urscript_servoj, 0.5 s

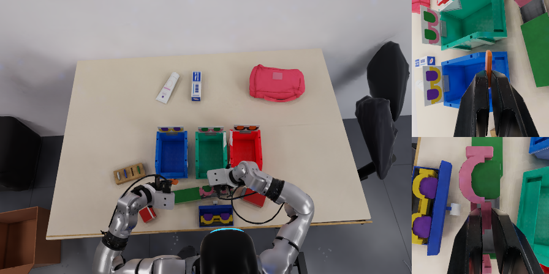R joints -84 -49 63 -7 39 46 59, 260 3 98, -12 55 -82, 98 18 -3, 9. L joints -11 68 19 -34 -8 11 -64, 256 157 167, 52 -56 -65, -74 8 -66, 4. Camera 33 38 1035, 41 0 -91, 0 -100 0
servoj([-1.4701, -0.8632, 1.1049, -0.1249, 0.6873, 0.8023, 1.0331]) # right
rq_move(228) # right
servoj([-0.1904, 1.1916, 0.3277, -0.5875, -0.1402, 0.1886, -1.1173]) # left
rq_move(244) # left

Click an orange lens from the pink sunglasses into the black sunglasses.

servoj([-1.4258, -0.8055, 1.1430, 0.0279, 0.6121, 0.6669, 1.0512]) # right
rq_move(255) # right
rq_move(255) # left
